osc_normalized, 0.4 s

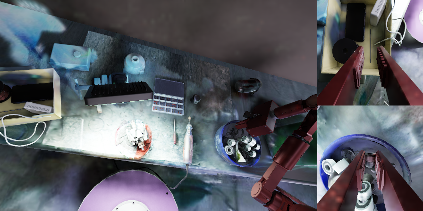R 344 -594 124, 1 20 -98, 56 -81 -16, 13. L 616 390 246, 0 -47 -88, -100 0 0, 17. Base. Head -20 72. Camera 327 -21 744, 28 -30 -91, -26 -94 22

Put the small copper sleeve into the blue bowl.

[-0.101, -0.326, 0.070, 0.013, -0.084, -0.114, 1.00, 0.000, 0.000, 0.000, 0.000, 0.000, 0.000, 0.64, 0.000, 0.000, 0.000, 0.000, 0.000]
